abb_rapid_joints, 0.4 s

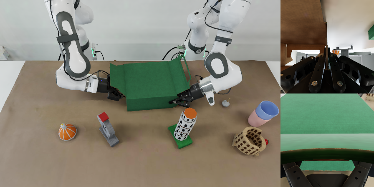R joints 2 12 12 -134 82 115 -141, 448 -74 80, -10 92 -39, 99 10 -2, 87. L joints 24 13 -38 -131 -72 130 -49, 520 154 68, 8 -84 -54, 100 10 0, 4. Camera 1045 -31 878, -58 3 -81, 2 100 2
T_ROB_R: MoveAbsJ [2.0,11.9,11.6,-133.6,82.0,114.7,-140.7], vmax, fine, tool0;
T_ROB_R: g_MoveTo 87.4;
T_ROB_L: MoveAbsJ [23.8,13.2,-38.3,-131.4,-72.5,130.5,-48.7], vmax, fine, tool0;
T_ROB_L: g_MoveTo 4.1;

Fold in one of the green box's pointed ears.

T_ROB_R: MoveAbsJ [-0.3,9.3,9.2,-136.8,79.7,112.5,-143.2], vmax, fine, tool0;
T_ROB_R: g_MoveTo 87.0;
T_ROB_L: MoveAbsJ [23.5,12.9,-38.4,-133.4,-73.6,133.3,-46.3], vmax, fine, tool0;
T_ROB_L: g_MoveTo 0.0;
